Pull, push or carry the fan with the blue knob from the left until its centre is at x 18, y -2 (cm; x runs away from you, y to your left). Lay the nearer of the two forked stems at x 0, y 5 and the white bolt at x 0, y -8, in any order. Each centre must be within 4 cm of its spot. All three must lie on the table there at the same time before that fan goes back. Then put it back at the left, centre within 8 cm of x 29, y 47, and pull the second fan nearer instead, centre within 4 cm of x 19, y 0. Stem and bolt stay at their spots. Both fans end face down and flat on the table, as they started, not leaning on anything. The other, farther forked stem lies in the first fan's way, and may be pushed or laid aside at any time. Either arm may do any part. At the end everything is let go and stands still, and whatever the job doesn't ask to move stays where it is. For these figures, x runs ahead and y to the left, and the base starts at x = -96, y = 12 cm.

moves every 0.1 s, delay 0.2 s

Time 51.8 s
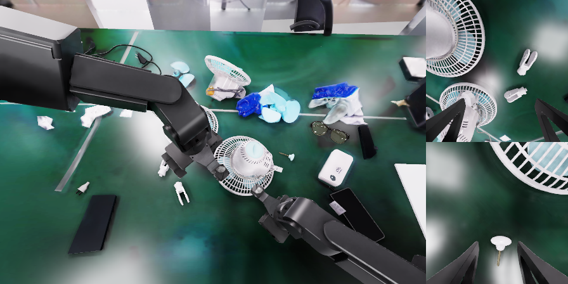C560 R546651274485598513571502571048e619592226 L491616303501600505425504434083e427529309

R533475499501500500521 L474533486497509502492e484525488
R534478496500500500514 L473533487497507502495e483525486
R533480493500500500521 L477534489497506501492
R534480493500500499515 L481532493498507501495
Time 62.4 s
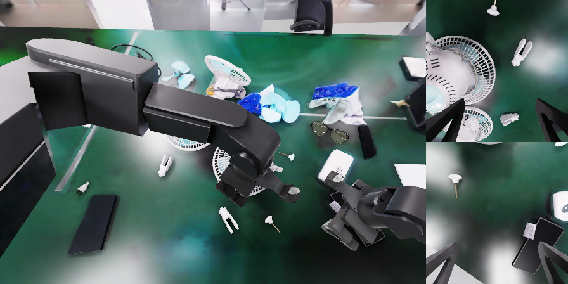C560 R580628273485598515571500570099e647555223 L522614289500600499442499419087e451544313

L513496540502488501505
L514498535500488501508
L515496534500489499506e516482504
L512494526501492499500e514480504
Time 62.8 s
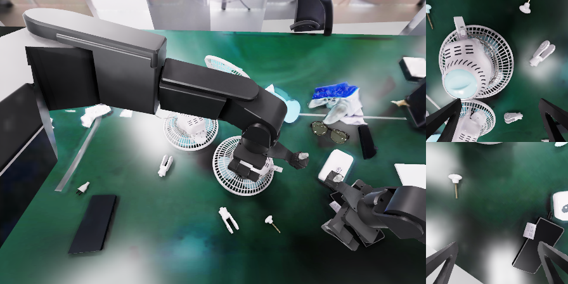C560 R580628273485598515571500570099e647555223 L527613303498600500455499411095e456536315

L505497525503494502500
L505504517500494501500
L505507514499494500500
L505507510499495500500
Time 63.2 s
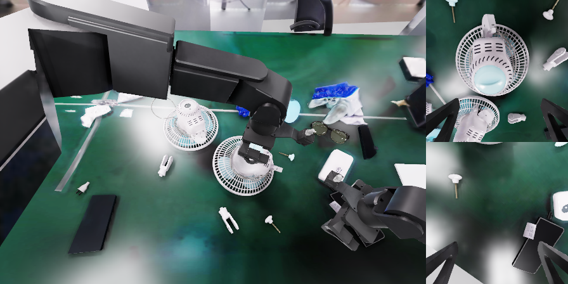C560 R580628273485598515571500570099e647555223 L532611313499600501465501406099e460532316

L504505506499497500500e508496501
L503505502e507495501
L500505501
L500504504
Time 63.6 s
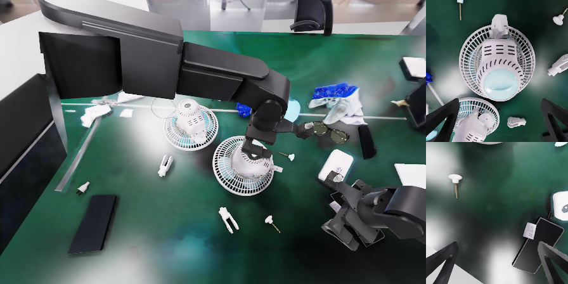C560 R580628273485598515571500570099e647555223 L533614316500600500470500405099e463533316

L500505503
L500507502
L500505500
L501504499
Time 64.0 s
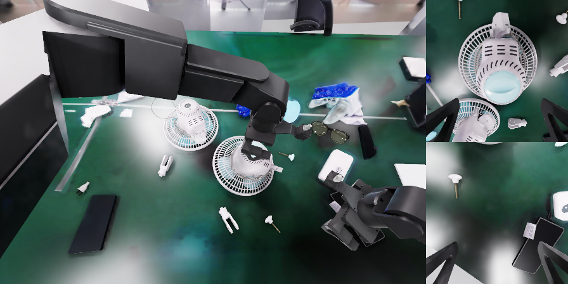C560 R580628273485598515571500570099e647555223 L533616317499600500470500405099e464533316

hold
hold
hold
hold
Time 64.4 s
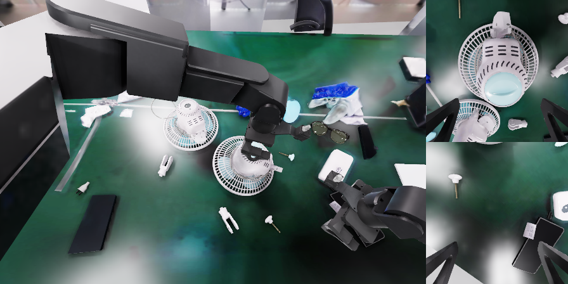C560 R580628273485598515571500570099e647555223 L533617317499600500470500404099e464534316

L499509499
L498517499
L497523498
L498524499
L500524500
L500524501500499500500
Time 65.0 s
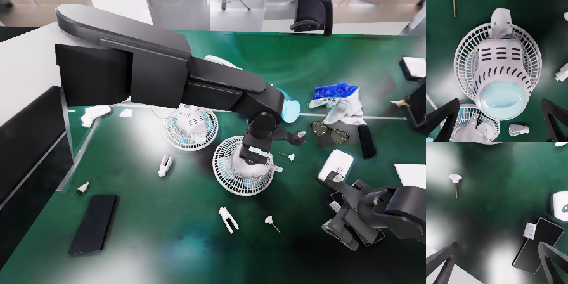C560 R580628273485598515571500570099e647555223 L533624316500600500470500405099e465537315

L499521501e501519495
L498517501e500518496
L501511500
L502505503
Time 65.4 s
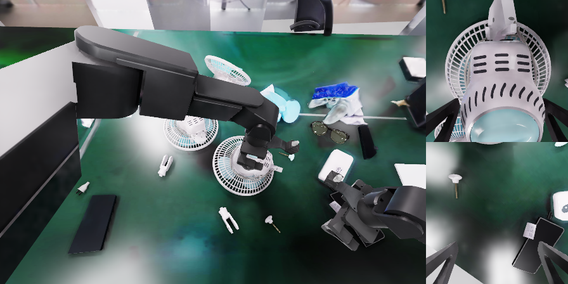C560 R580628273485598515571500570099e647555223 L532633316499600501469500405099e467543314

L503500504501499499460
L503499502500499499460
L502498500500499499460
L502498501500499499460
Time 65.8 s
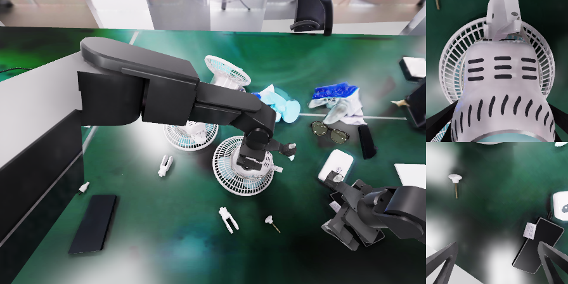C560 R580628273485598515571500570099e647555223 L532636316498600501470500405088e467546313

L502498500500500499460
L502488500
L502477500
L503467500
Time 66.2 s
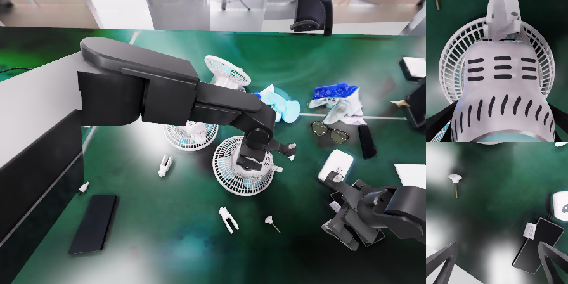C560 R580628273485598515571500570099e647555223 L532636316498600501470500405088e467546313

L504458505
L500468511
L497482510e489493502
L497492505e492500500
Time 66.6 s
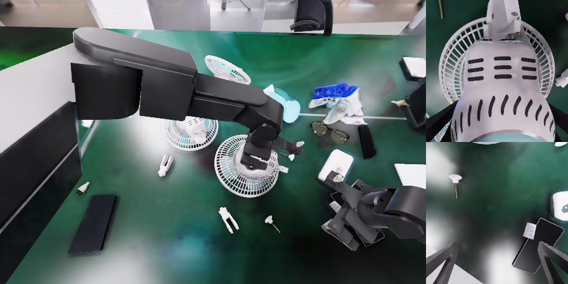C560 R580628273485598515571500570099e647555223 L534628314498600500469499405088e466543314

L498494502
L498494503
L498493504
L499494505
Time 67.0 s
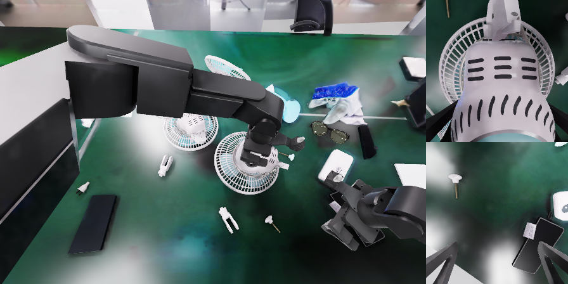C560 R580628273485598515571500570099e647555223 L533626315499600500470499405088e465542314

L499495505
L500496504
L500498502
hold
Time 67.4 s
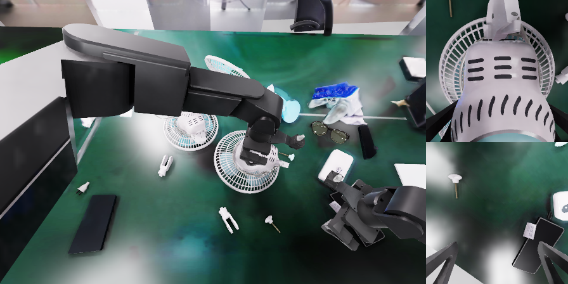C560 R580628273485598515571500570099e647555223 L533625316500600500470500404088e464542314

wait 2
L490492493
L481484487
L475479482
L476478481
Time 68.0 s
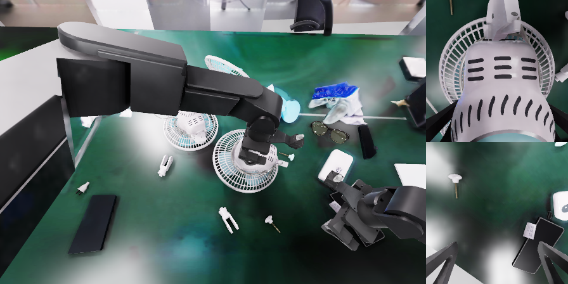C560 R580628273485598515571500570099e647555223 L531623315499600501471501404088e461541314

L477479478498502499490
L477480477498504499490e477480500
L474483478499505500490e478478499
L470486480500506501490
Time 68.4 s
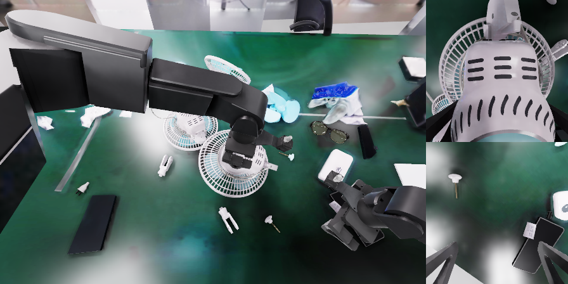C560 R580628273485598515571500570099e647555223 L521615309499600501470501405088e449536314

L467494478499506501490
L465499477498506501490
L464501480498506502490
L465501482499506501490e474489492
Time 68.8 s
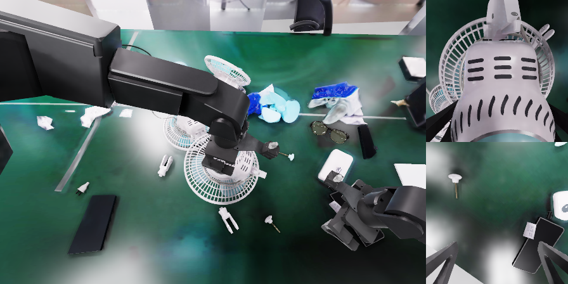C560 R580628273485598515571500570099e647555223 L510610303500600501464501407088e439530313

L464502484499506501490e473490491
L462501484499506502490
L462503485499505501490
L462503486499505501490
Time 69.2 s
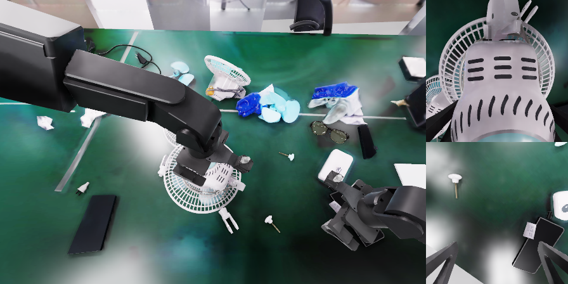C560 R580628273485598515571500570099e647555223 L497609297500600502456501410088e428526309

L462502489499505501490
L462502491499505501490e465500478
L461502493498504502490e464501476
L463503495498503500490
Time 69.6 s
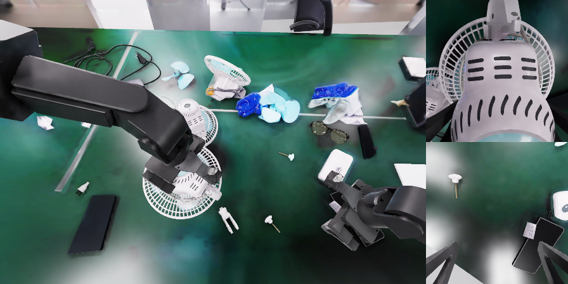C560 R580628273485598515571500570099e647555223 L482609294500600502448502415088e415524303

L465503497498504500490
L464502499499503501490
L464501505500503501490
L463502507499503501490
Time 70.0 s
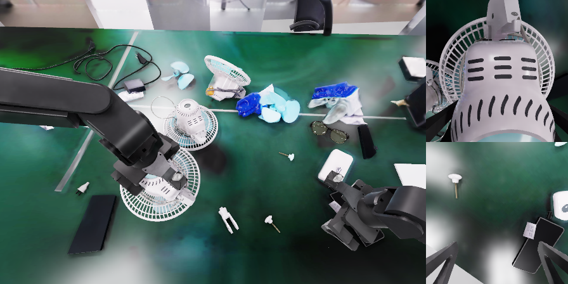C560 R580628273485598515571500570099e647555223 L468609293499600501441501419088e402523294

L463503510499503501490e478498476
L462503515500502502490e479499476
L465503518500500500490
L466504516499502501490
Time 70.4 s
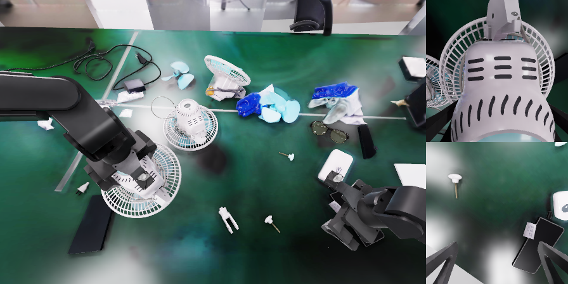C560 R580628273485598515571500570099e647555223 L454609296499600502433501425088e394519285

L466504517499502501490
L468503519499502500490
L469502522499501500490
L469502522499501501490
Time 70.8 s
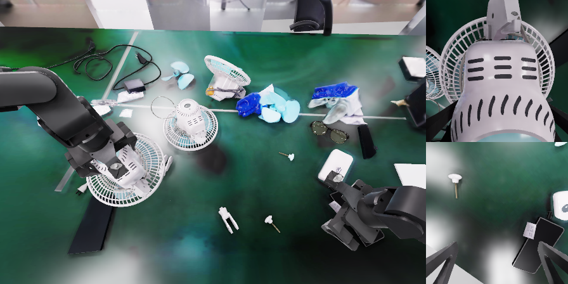C560 R580628273485598515571500570099e647555223 L442609303499600502428501431088e388518278

L469501524500502501490
L469500526500502501490
L469503523499501501490
L469506523499502502490
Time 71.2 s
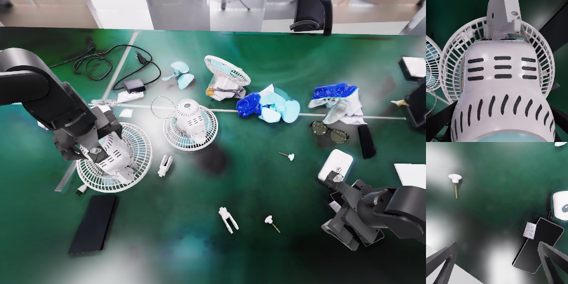C560 R580628273485598515571500570099e647555223 L431609312500600503423501436088e387516276

L469509524499502502490
L471510526499502502490
L473511528499503502490
L476511531499504502490e509508514
